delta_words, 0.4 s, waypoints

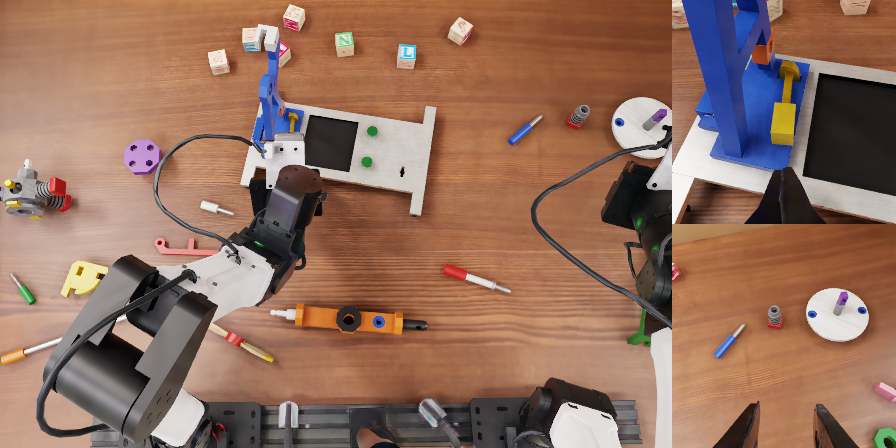R 373 651 268, 22 62 76, 96 0 -28, 27. L -81 814 350, -2 53 85, 100 1 2, 0. Camera 886, -1 95 30, 100 1 0

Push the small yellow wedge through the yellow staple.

R right 0 tipaway 0 close 1 L down 1 near 4 tipaway 0
